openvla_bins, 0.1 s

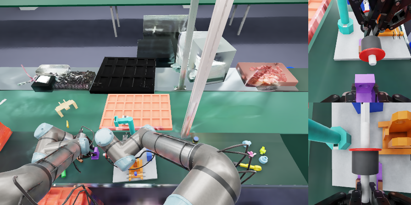R -213 294 950, -2 50 87, 9 86 -49, 16. L -349 290 960, 54 53 65, 8 74 -67, 30. Camera 974, 0 -68 -73

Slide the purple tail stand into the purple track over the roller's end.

128 128 128 128 128 128 0 130 129 127 128 129 127 0
